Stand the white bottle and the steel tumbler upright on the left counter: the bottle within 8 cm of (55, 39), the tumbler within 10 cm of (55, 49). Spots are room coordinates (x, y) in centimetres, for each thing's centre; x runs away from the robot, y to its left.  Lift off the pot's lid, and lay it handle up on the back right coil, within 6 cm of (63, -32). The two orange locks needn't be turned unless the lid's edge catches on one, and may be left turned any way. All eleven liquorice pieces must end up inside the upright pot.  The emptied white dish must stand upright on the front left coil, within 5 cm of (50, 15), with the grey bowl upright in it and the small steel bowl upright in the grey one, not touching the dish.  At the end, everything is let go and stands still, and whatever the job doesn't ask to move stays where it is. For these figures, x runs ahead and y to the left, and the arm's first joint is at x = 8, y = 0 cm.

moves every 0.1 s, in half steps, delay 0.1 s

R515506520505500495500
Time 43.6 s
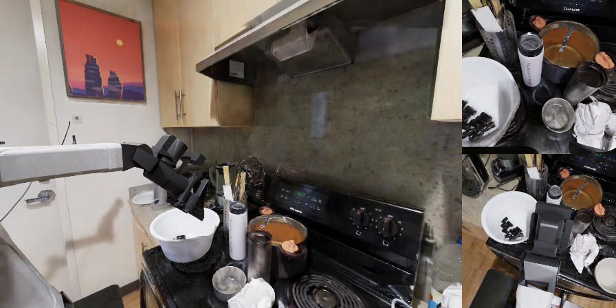C509 R475567386553565555575495434074

R532514542509498493500
R547524562513498490500
R554542573513498490500
R552556572509498493500
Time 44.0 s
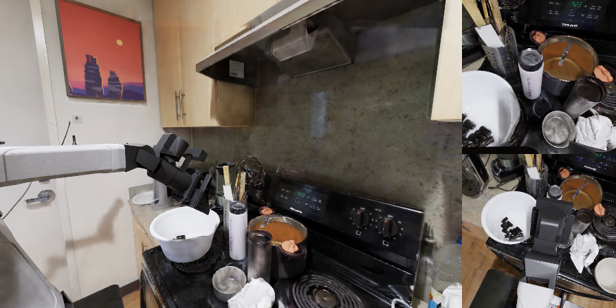C509 R480564391557557560575495434074

R550560572509498493500
R551556576511496492500
R548552574513496492500
R546552570513496492500
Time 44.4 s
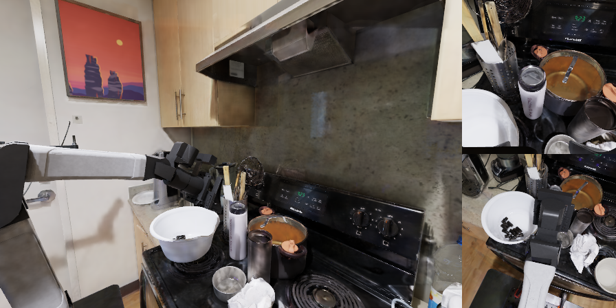C509 R488568402559549564575495434074

R541552563511496494500
R534552558510496497500
R525552551506496497500
R516548540504496499500
